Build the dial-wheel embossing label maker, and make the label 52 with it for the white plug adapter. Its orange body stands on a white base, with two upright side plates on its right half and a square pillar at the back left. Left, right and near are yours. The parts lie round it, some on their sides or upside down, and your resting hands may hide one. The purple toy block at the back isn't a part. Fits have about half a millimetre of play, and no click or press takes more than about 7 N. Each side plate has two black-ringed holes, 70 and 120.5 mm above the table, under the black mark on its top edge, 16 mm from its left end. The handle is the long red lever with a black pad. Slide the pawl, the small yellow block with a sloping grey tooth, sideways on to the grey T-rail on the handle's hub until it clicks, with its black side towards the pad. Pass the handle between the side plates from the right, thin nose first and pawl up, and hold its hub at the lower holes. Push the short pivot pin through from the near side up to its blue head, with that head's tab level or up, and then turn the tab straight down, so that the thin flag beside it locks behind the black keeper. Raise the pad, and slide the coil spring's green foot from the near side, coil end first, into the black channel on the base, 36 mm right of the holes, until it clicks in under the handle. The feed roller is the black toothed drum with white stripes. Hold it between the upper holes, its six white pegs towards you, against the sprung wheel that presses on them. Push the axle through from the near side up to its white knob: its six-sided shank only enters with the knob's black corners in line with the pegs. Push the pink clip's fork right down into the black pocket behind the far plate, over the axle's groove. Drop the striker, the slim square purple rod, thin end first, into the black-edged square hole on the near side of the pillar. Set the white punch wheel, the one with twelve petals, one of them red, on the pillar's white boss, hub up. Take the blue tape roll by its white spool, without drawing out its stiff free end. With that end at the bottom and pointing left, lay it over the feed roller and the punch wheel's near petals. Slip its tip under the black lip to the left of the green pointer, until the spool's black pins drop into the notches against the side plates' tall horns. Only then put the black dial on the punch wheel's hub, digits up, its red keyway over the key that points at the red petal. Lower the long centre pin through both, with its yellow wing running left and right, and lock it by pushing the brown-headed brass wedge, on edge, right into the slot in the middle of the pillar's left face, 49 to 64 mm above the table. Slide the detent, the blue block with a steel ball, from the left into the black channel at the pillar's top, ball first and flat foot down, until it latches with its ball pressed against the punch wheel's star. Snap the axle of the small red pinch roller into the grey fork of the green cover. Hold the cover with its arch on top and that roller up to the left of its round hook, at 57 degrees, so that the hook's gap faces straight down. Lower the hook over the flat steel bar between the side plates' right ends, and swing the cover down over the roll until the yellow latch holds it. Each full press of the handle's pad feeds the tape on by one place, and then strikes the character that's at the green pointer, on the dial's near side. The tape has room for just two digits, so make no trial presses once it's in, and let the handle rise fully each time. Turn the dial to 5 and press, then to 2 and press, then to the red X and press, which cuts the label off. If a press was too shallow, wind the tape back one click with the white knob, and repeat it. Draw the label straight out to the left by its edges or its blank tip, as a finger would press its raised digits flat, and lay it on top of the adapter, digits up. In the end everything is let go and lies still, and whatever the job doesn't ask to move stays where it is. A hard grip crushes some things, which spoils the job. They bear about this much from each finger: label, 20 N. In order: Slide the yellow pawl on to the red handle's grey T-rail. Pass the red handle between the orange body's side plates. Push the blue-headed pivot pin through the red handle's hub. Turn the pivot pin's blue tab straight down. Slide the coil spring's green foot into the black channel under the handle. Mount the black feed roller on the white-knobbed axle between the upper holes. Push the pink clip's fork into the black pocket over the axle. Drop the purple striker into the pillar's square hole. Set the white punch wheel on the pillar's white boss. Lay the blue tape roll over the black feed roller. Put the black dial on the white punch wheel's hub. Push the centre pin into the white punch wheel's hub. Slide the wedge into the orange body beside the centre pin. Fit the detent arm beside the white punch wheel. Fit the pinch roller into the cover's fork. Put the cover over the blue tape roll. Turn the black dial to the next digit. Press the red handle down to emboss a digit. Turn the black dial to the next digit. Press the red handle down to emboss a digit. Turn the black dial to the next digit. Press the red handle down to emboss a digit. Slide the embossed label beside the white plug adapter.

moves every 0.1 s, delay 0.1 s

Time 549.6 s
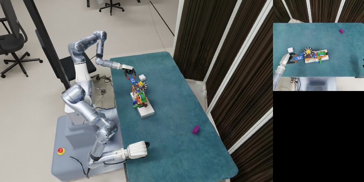C547 R509743354526575560587455519044e462681348 L488746510530556423593500537033e428667555

L507495511
L513490522500498501500
L517494530499497499500
L517502530496497498500
L513507527496498499500
